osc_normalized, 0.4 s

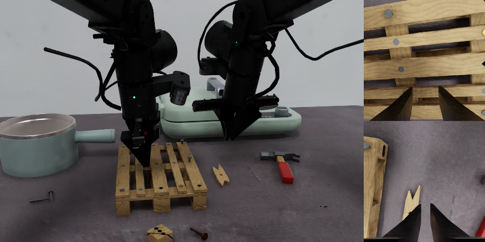R 408 -123 77, 31 6 -95, 17 -99 -1, 10. L 347 46 68, 13 -10 -99, -98 10 -14, 27. Camera -227 59 315, 94 -13 -30, -13 -99 0

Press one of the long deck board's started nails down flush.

[0.184, 0.235, 0.010, 0.004, -0.025, -0.105, 1.00, -0.005, 0.050, -0.003, -0.046, 0.029, 0.218, 0.50]
